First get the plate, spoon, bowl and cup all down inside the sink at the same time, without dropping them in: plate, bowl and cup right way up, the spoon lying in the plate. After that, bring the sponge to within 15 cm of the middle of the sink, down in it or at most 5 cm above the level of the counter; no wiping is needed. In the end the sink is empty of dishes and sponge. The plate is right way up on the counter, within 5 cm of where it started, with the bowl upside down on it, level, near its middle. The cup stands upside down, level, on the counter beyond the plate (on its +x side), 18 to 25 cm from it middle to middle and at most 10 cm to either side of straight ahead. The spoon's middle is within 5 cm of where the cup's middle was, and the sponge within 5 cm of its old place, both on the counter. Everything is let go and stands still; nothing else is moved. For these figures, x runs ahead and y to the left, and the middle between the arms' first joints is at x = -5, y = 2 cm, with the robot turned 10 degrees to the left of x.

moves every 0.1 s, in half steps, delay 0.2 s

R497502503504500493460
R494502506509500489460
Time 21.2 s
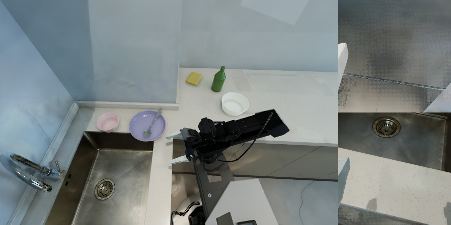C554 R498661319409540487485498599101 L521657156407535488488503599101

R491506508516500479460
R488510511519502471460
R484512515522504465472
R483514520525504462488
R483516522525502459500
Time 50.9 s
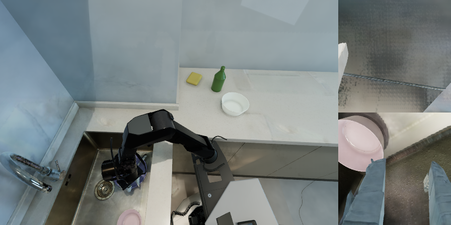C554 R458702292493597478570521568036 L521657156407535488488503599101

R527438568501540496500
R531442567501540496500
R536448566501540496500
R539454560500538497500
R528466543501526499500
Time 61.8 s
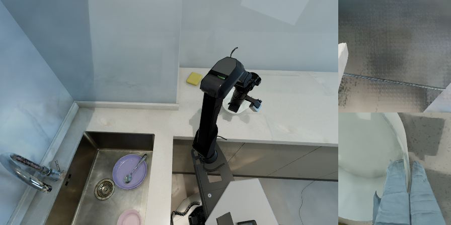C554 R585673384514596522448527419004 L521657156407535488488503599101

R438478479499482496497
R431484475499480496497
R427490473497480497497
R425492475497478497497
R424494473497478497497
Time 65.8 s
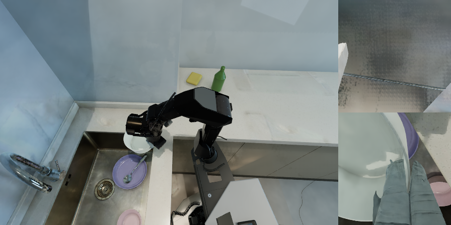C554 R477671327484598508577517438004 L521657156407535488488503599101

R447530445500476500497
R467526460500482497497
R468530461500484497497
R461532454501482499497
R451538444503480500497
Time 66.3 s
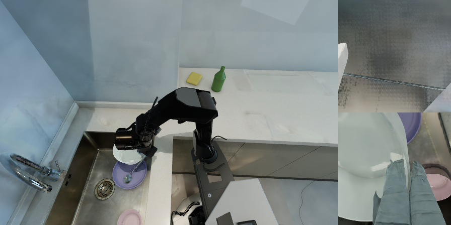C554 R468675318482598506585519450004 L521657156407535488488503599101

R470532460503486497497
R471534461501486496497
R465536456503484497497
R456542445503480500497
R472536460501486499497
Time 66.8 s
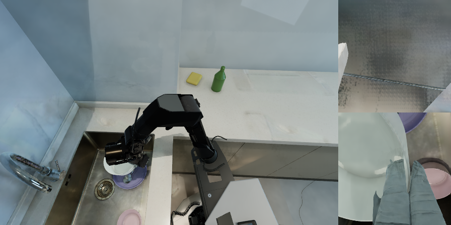C554 R459681308480598505590520462004 L521657156407535488488503599101

R474538461503488497497
R468540456503484497497
R459546446501482499497
R474540461501488499497
R475542463501488499497
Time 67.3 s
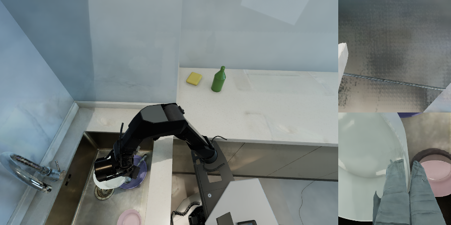C554 R449688297478598504594522474004 L521657156407535488488503599101

R470544457503484500497
R460550447503482500497
R477542461503488497497
R479546464503488497497
R471550458503484500497
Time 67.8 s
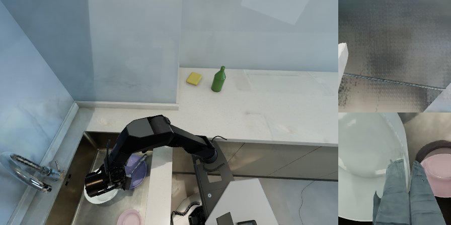C554 R441696287477597502596523486004 L521657156407535488488503599101

R464554448501484501497
R478546463501490499497
R482550464501488499497
R475554460503484500497
R468560450501484501497
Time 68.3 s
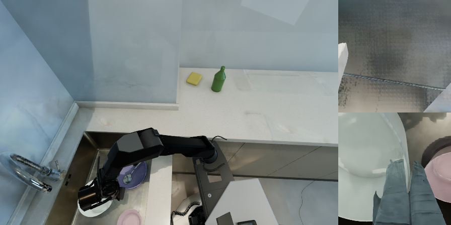C554 R434705279476597500597524496004 L521657156407535488488503599101

R482550464501490499497
R489558472501490499497
R488566470503488500497
R484568466501490501497
R495554474501494499497
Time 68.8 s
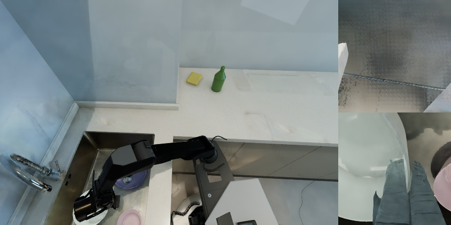C554 R427715271474596498596527507004 L521657156407535488488503599101

R502550487501496499497
R500542492
R502540493
R503536494501498499497
R503528494
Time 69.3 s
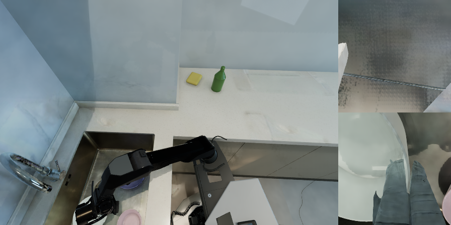C554 R425725267473596497596527511004 L521657156407535488488503599101

R501522496
R501520496
R501520496
R503522497
R503520497
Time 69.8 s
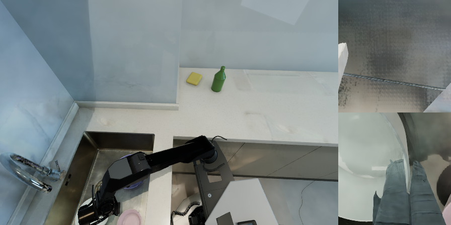C554 R425730266473596497596527512004 L521657156407535488488503599101

R504514499
R503508497
R501504499
R501504499
hold
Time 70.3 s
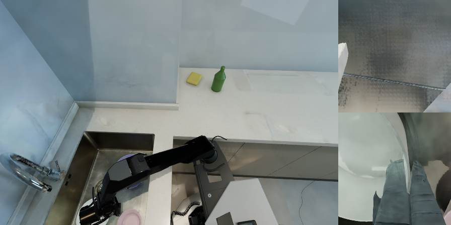C554 R425733266473596497596527512004 L521657156407535488488503599101

R501504499
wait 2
R501502499500498500533
R501502499500498500533
R503502500500500500524
R506504500501500499505
R506504500
R506504500
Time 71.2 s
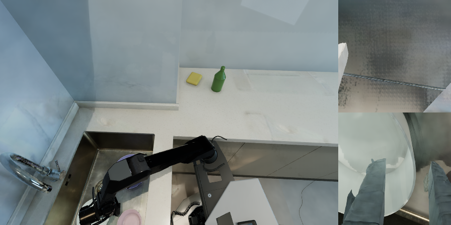C554 R424733265472596497595528512035 L521657156407535488488503599101

R506504500
R507506502
R507506502
R508506500
R508506500
R507506502
R507506502
R508506500
R508506500
R507506502
R507506502
R507506502
R507506502
R508506500
R508506500
R508506500
R507506502
R507506502
R507506502
R508506500
R508506500
R507506502
R507506502
R507506502
R508506500
R508506500
R513486502
R520464503
R528430512
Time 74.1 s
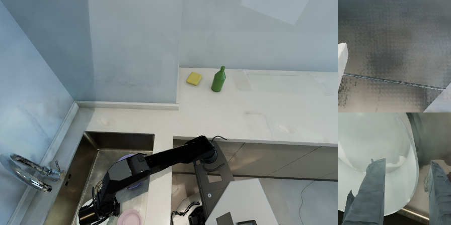C554 R424732265472596497595528512035 L521657156407535488488503599101

R532406516501498499500
R537396542504494499500
R537396561507490499500
R542406581510490496540
R541412591510490496540
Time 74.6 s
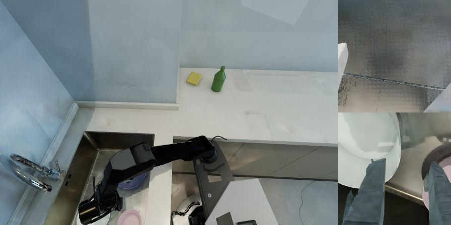C554 R431717271475597498595525517035 L521657156407535488488503599101

R544418594513490496540
R546422594511490497533
R542434581510492499520
R537444570509494497508
R534452561507492499500
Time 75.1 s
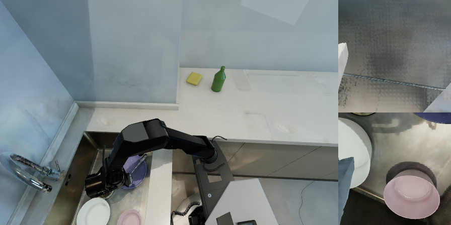C554 R441699292478597506594519529096 L521657156407535488488503599101

R525470543
R528472543504498499500
R534470550507494496500
R541468563510494496500
R528474543504496499500
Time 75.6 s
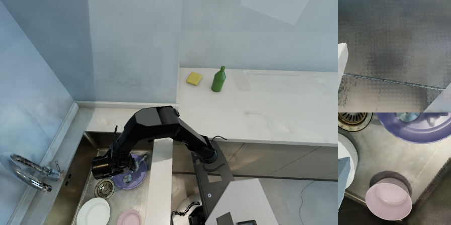C554 R448690305479597511592516536100 L521657156407535488488503599101

R529476542504498499500
R537474550507494499500
R546472562509494497500
R532478542
R532480542506498497500
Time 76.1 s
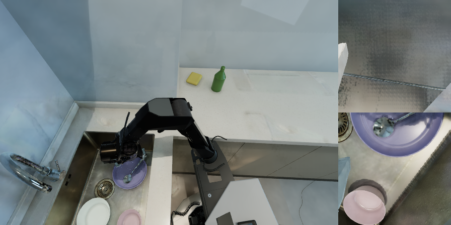C554 R455684318479597516589512543100 L521657156407535488488503599101

R540480550507494496500
R550478563510496496500
R535482542507500499500
R536484540506500500500
R544484549507494499500
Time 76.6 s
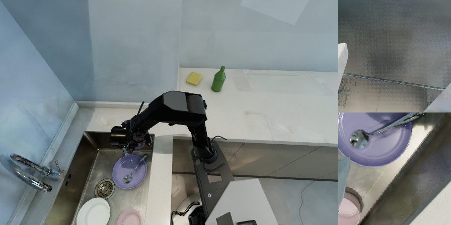C554 R463679330480596521588508547100 L521657156407535488488503599101

R553482560511496497500
R536484540507500499500
R538486539506500500500
R546488547509496497500
R556484558511498497500
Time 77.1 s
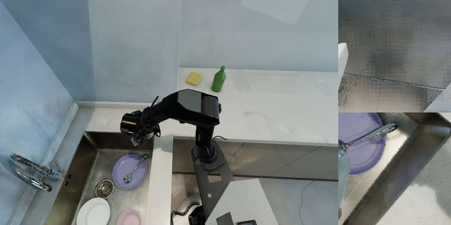C554 R471675341480594526585503552100 L521657156407535488488503599101

R538488539508500500500
R539490537508502500500
R546490545511498497500
R558488555514500497500
R540492536508502500500
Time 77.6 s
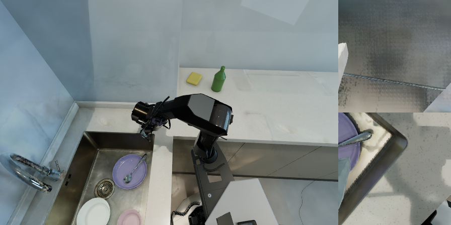C554 R481672352481592533583497556100 L521657156407535488488503599101

R543492536510502499500
R549492545511498497500
R561490552514502497500
R546494536510504499500
R545494535513504499500
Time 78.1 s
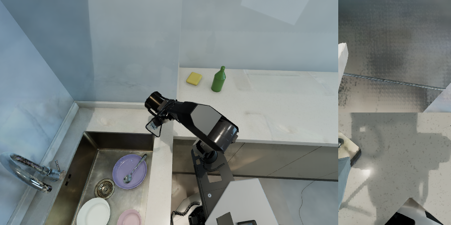C554 R491669363480589541580490559100 L521657156407535488488503599101

R549492542514498497500
R561490549516502496500
R546494536510504499500
R546494533510504499500
R552494542513500499500
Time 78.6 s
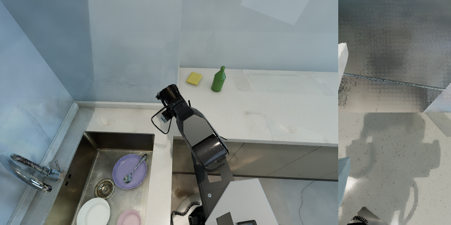C554 R502666373480583552578481559100 L521657156407535488488503599101

R563492551516502499500
R548498532507506499500
R548498532507504499500
R549494542511498500500
R563494551514502500500
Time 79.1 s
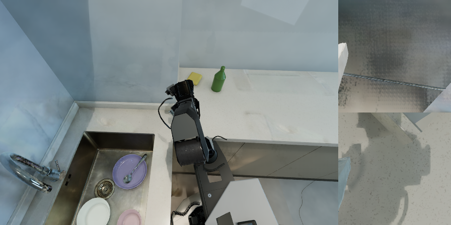C554 R512662383480576562576473559100 L521657156407535488488503599101

R546502533506504500500
R543502533504502501500
R545494543510496502500
R557492553513500502500
R543502533
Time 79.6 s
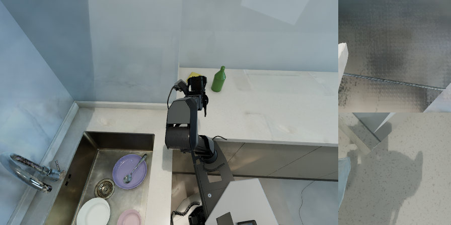C554 R522658394477568570573464559100 L521657156407535488488503599101

R538504536503500503500
R534494550508496503500
R543488562513496502500
R532500542506498503500
R526502544504498504500
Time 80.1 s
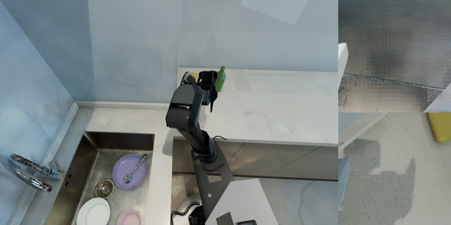C554 R531653405475559577571457556100 L521657156407535488488503599101

R522494557508496503500
R526490564510496502500
R519502543
R515506536501498504500
R509502536504498504500
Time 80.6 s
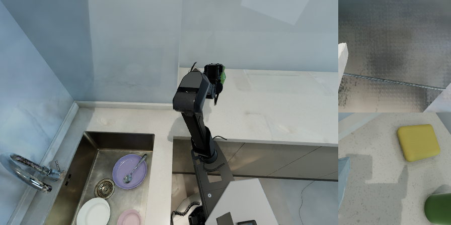C554 R536649418472551581568451555100 L521657156407535488488503599101

R511502534506498503500
R509506527
R507506521500498503500
R504506513
R504508510
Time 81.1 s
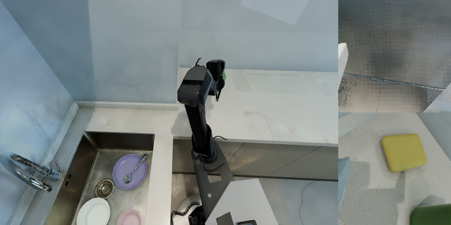C554 R538647426470546583567449553100 L521657156407535488488503599101

R503506511500500503500
R501504513
R503508514
R503506514500500503500
R501508510
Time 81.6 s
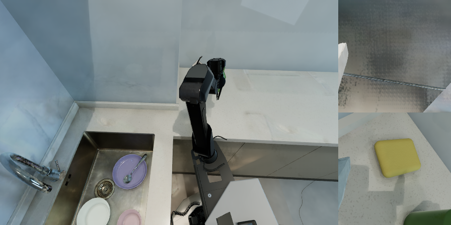C554 R539646429469544584567448553100 L521657156407535488488503599101

R500510503
R500510500
R499510499
R499510499
R499510499
R499508499
R499508499
R500508500
R500508500
R500508500
R499506499
R499506499
R499504499
R499504499
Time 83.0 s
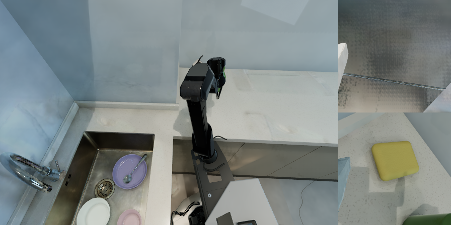C554 R539646431468544584568448553100 L521657156407535488488503599101

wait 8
R503504506496504501500
R504508510490510504500
R505510520484518507500
R504512527483522508500
R502514531481524510500
R502518531479526512500
R504518530477526511500
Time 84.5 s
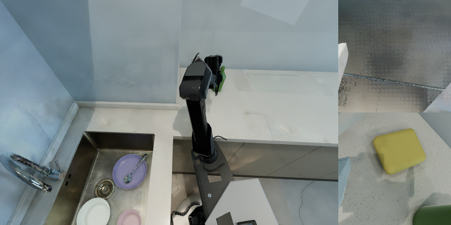C554 R541649434477552582578459548100 L521657156407535488488503599101

R505520531477526511500
R504520533477526511500
R505522531477528511500
R505524531477528511500
R505526531477528511500
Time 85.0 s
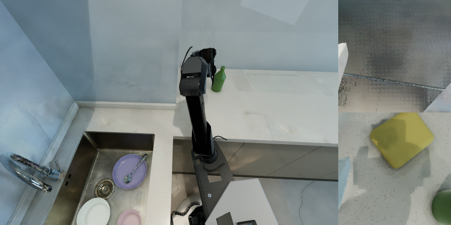C554 R542654441490566575592476533100 L521657156407535488488503599101

R505528531477528511500
R505528531477528511500
R507530530477530511500
R505532528477530511500
R505536528479530510500
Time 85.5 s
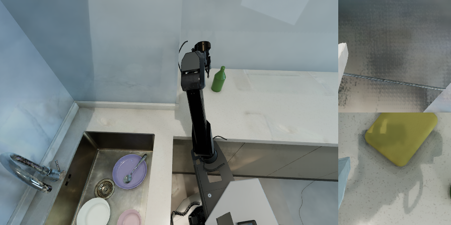C554 R543658447500577563599490513100 L521657156407535488488503599101

R504538530479530510500
R501544527480530508500
R498548527481532507500
R495550521484526504500
R495546518489516503500
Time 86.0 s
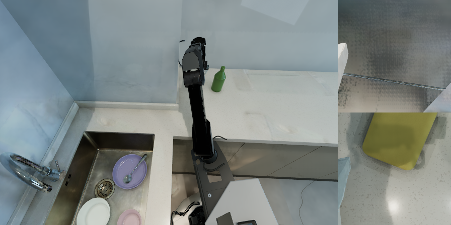C554 R542665453509588547598500482100 L521657156407535488488503599101

R497538511491512503500
R498528510494510500500
R500520508
R500518508
R504516507
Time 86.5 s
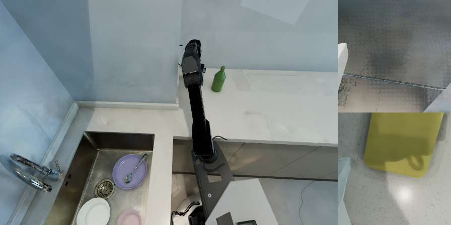C554 R541673456512591539595500469100 L521657156407535488488503599101

R504514507
R501514507500502500500
R500510506
R500506503
hold
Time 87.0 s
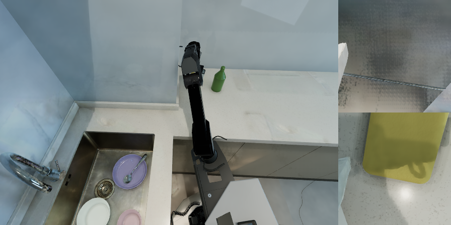C554 R541676457513592538595500468100 L521657156407535488488503599101

hold
hold
hold
hold
hold
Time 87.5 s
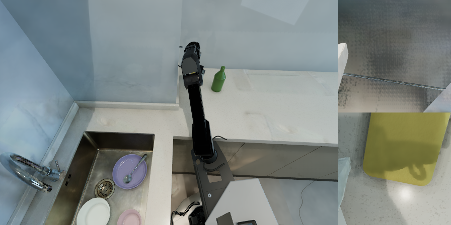C554 R541677458513592538595500468100 L521657156407535488488503599101

R504514510
R507530519
R508552520
R508564517
R506546509
R504536499
R503532500
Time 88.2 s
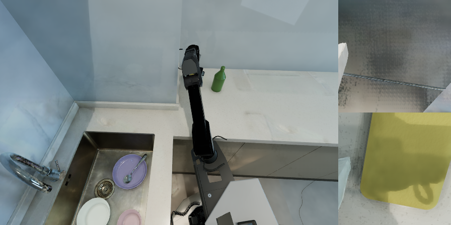C554 R542683462513591540595500469100 L521657156407535488488503599101

R500518497500500500460
R499506499500500500460
R499500499500500500460
R499498499500500500460
R499498499499500501460
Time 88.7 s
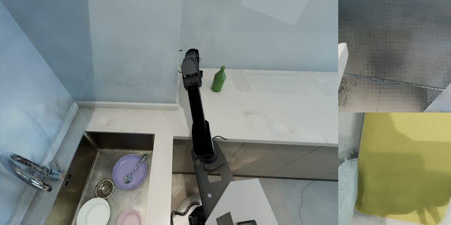C554 R543689462514591538595499468079 L521657156407535488488503599101

R499498499499500501460
R499478499
R499462493
R497454494
R497452494
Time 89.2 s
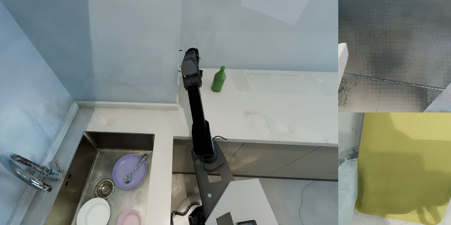C554 R542688461514592537595499468079 L521657156407535488488503599101

R499468499
R500484500
R500494500
hold
hold
